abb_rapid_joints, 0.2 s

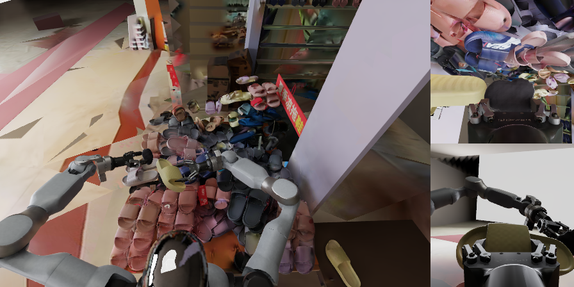R joints -146 -60 98 73 104 18 -70, 474 92 482, -31 95 3, 95 31 7, 77. L joints 102 30 -46 -83 72 -1 -50, 613 254 457, 51 -80 -32, 82 57 -12, 72. Camera -101 -65 1274, 70 -5 -71, -4 -100 3
T_ROB_R: MoveAbsJ [-145.8,-60.3,97.5,72.7,103.5,18.0,-69.9], vmax, fine, tool0;
T_ROB_R: g_MoveTo 77.5;
T_ROB_L: MoveAbsJ [101.6,30.3,-46.2,-82.6,71.9,-1.3,-50.1], vmax, fine, tool0;
T_ROB_L: g_MoveTo 71.8;

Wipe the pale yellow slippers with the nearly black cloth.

T_ROB_R: MoveAbsJ [-148.8,-59.4,98.8,73.0,109.2,16.1,-68.4], vmax, fine, tool0;
T_ROB_R: g_MoveTo 50.0;
T_ROB_L: MoveAbsJ [107.1,28.0,-49.4,-81.8,66.0,3.1,-50.8], vmax, fine, tool0;
T_ROB_L: g_MoveTo 45.7;
